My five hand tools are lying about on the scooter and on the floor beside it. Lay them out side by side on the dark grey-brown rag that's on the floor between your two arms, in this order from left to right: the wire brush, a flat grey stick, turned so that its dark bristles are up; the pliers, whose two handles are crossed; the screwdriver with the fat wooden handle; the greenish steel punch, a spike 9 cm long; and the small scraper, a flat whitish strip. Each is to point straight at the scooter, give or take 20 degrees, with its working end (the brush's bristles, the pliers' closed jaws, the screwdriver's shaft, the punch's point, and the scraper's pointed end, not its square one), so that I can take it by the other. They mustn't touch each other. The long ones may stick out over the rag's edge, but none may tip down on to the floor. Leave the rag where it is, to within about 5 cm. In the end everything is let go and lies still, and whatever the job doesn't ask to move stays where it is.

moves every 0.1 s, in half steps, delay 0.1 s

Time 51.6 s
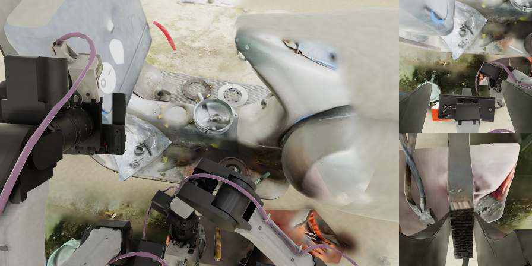C557 R485750314494596474402499519028 L449616330505570571600501492087

R505504497
R506502499
R506502499
R506502499
R506502499
R506502499
R506502499
R506502499
R506502499
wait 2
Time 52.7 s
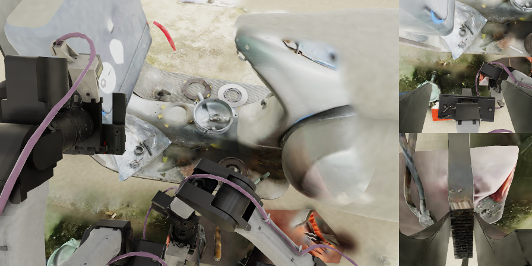C557 R486750313495596473402500519028 L449616330505570571600501492087

hold
hold
R500500502500500500520
R500500502500500500520
R500500502500500500517
hold
